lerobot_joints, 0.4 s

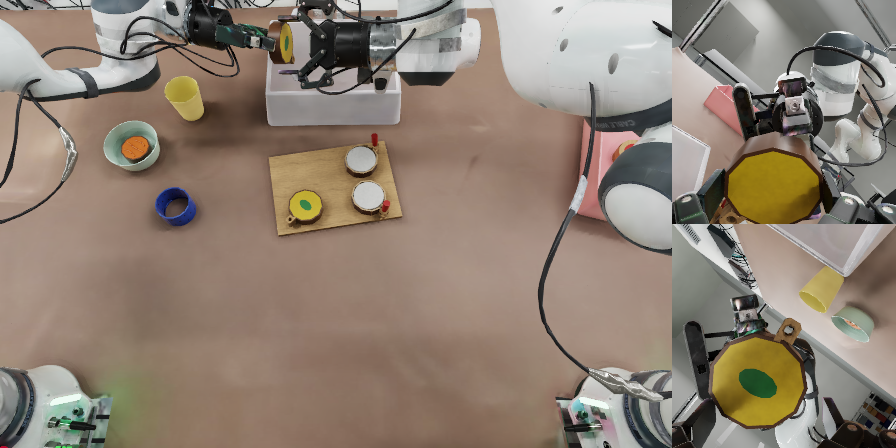R joints 37 43 -2 -83 113 131 10, 618 96 260, 16 97 -17, -78 2 -63, 84. L joints 16 73 -54 -67 -40 108 73, 639 98 243, -30 -95 0, -71 22 66, 75. Camera 19 -15 867, 37 1 -93, 0 -100 0
{"right_j1.pos": 36.8, "right_j2.pos": 42.5, "right_j3.pos": -1.8, "right_j4.pos": -83.5, "right_j5.pos": 112.6, "right_j6.pos": 131.2, "right_j7.pos": 10.2, "right_grip.pos": 100, "left_j1.pos": 16.1, "left_j2.pos": 72.6, "left_j3.pos": -54.1, "left_j4.pos": -67.2, "left_j5.pos": -40.2, "left_j6.pos": 107.9, "left_j7.pos": 73.5, "left_grip.pos": 89}

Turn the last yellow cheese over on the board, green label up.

{"right_j1.pos": 36.0, "right_j2.pos": 45.2, "right_j3.pos": -1.7, "right_j4.pos": -80.7, "right_j5.pos": 113.6, "right_j6.pos": 130.8, "right_j7.pos": 10.0, "right_grip.pos": 100, "left_j1.pos": 16.2, "left_j2.pos": 72.3, "left_j3.pos": -54.2, "left_j4.pos": -67.8, "left_j5.pos": -40.2, "left_j6.pos": 108.2, "left_j7.pos": 73.6, "left_grip.pos": 88}
